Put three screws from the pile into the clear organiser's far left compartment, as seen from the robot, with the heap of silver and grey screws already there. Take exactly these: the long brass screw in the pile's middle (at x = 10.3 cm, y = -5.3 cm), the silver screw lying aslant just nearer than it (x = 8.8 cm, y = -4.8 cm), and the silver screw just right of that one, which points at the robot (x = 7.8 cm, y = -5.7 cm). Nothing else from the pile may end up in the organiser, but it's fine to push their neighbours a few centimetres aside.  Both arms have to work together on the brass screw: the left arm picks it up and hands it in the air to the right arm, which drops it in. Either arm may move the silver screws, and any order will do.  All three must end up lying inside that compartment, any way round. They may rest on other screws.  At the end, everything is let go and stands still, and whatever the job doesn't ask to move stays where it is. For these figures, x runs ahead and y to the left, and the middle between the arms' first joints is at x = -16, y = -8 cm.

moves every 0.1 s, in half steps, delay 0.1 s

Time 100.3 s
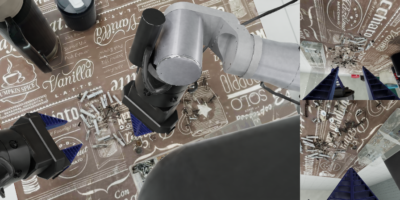C579 R495705266480591465578493438002e575643280 L460694267539588527442500582058e404621189

R511512460497484497500 L481500493
R514514458497482497500 L496500501
R512514458495484496500
R506508477497492497500
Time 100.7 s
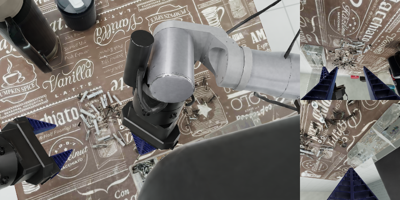C579 R498707258486591461584491447002e573644279 L458694266538588527442500582059e403617187

R505510483499494498500
R505514481
R505514481499496498500
R504510485
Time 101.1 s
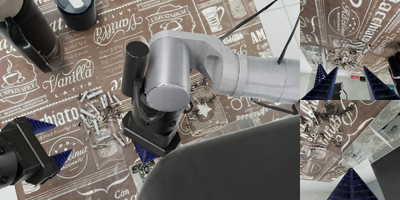C579 R499710254488591460586489450002e573645278 L458695266538588527442500582059e403617187

R503508488500496500500
R503508490e500494506
R501506490500498500500e498494506
R502506492501496498500
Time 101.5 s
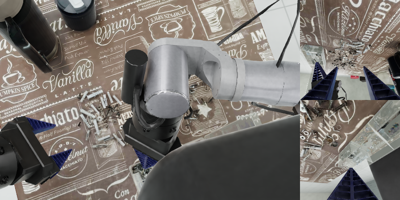C579 R499711252490591459587489452002e572645278 L458695266538588527442500582059e403617187

R500504492
R501502496
hold
hold
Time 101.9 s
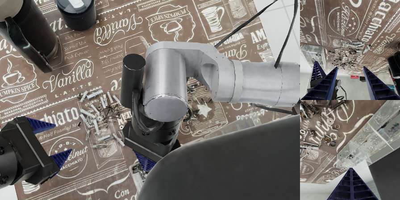C579 R499712251490591459588488453002e572645278 L458694266538588527442500582059e403617187

hold
R500512500
R500524500
R501530498
R501528498
R501516498498500499509
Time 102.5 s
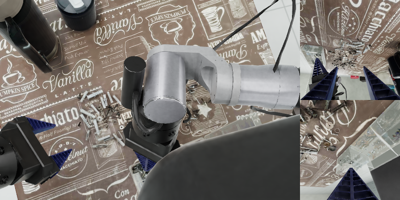C579 R500717251491591459588488453002e572646277 L458694266538588527442500582059e403617187

R499506498498500499509
R498500499499500502506
hold
hold
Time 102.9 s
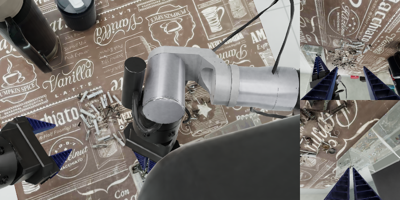C579 R500718251490591459588488454009e572646276 L458694266538588527442500582059e403617187

hold
R500470515
R505440528
R500430560
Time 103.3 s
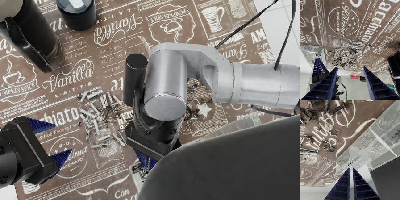C579 R500712253490590459588488453009e572644279 L458694266538588527442500582059e403617187

R495434578
R495456565
R498478539
R500488523
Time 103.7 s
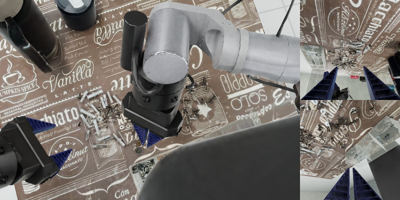C579 R500703265490591459588489454009e571639284 L458694266538588527442500582059e403617187

R499490520
R500490516e497478518
R500492515e499476518
R500494516
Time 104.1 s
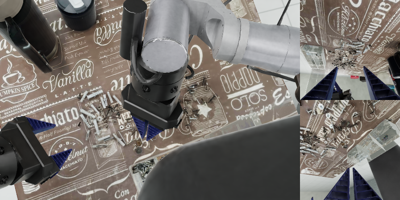C579 R500701268490591459588489454009e571636286 L458694266538588527442500582059e403617187

R498494514
R499494512
R500496506
hold
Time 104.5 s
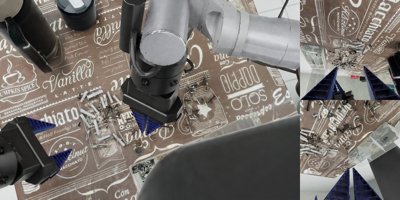C579 R499700270490591459588489453009e570634287 L458694266538588527442500582059e403617187

hold
hold
hold
hold
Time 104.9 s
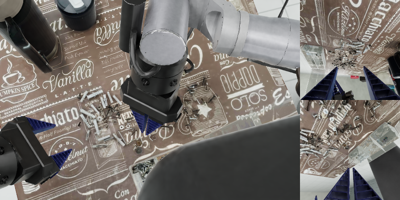C579 R499700270490591459588489454009e570634287 L458694266538588527442500582059e403617187

hold
hold
hold
hold
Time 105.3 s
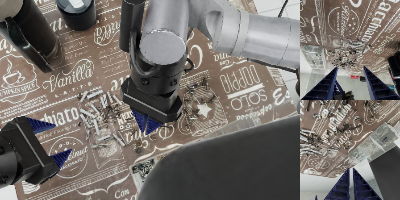C579 R499700270490591459588489454009e570634287 L458694266538588527442500582059e403617187

hold
hold
hold
hold
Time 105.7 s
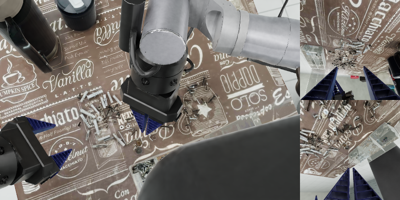C579 R499700270490591459588489454009e570634287 L458694266538588527442500582059e403617187

done
